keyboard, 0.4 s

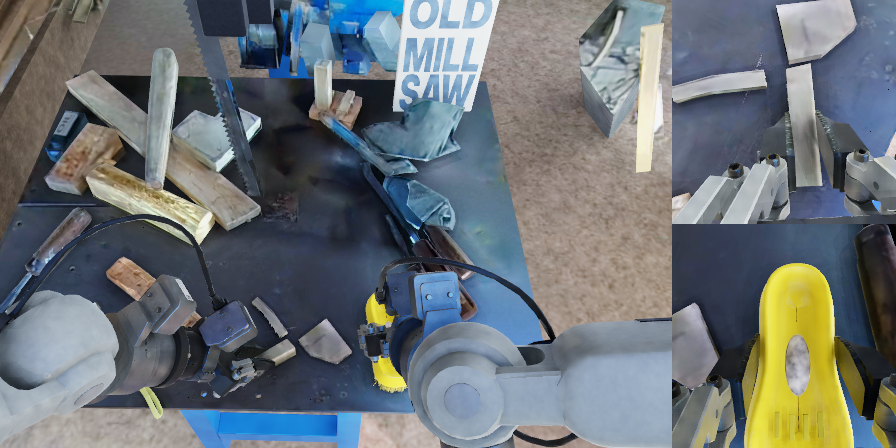R 70 678 331, -9 84 54, 98 0 17, 50. L -92 692 292, 48 82 31, 54 0 -84, 15. Camera 710, 0 81 59, 100 0 0

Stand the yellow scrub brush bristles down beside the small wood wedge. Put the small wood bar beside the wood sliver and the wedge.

R> z14 L> f1 s1 z14
